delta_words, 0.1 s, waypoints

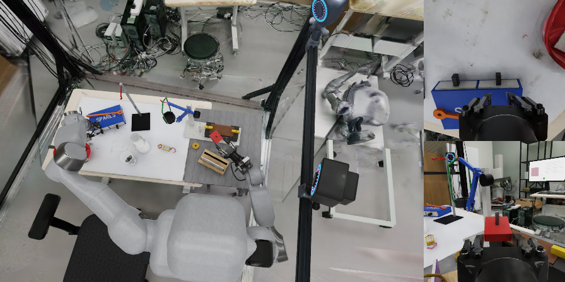R 55 1151 444, -63 18 76, 77 3 64, 52. L -687 1202 548, -13 93 35, -94 0 -35, 28. Camera 1294, 1 93 36, 100 -1 0

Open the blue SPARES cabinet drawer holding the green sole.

R right 0 tipaway 0 close 41 L down 2 tipaway 0 open 1
